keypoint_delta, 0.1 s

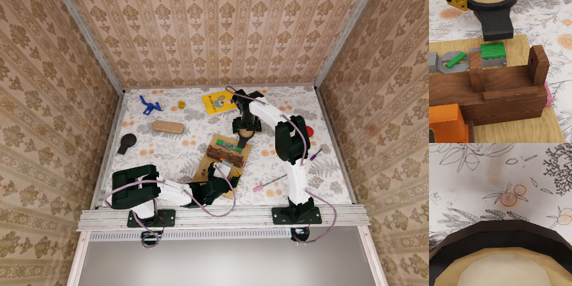R 133 891 561, 4 100 4, 100 -4 2, 80. L 36 860 354, 47 37 80, 86 -3 -50, 78. Camera 958, -2 87 49, 100 3 0

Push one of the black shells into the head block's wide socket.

R498503490542498501461500500 L500500500504499498497500502
